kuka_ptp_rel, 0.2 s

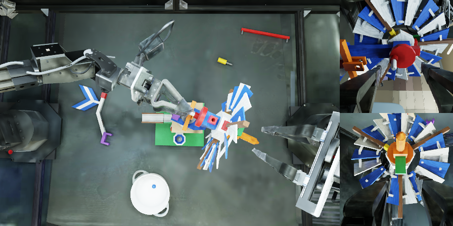R joints 27 -35 27 141 -69 57, -12 -160 325, 31 68 -67, -91 42 1, 32. L joints 26 4 29 68 -56 -143, 45 -27 269, -40 -91 -5, -1 -5 100, 55. Camera 2 -4 694, 9 2 -100, 1 -100 -2

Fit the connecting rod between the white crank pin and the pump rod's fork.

R: GRIP(32.5)
L: PTP_REL {A1 0.53, A2 -0.55, A3 0.62, A4 0.33, A5 -0.44, A6 -0.08}
L: GRIP(55.8)
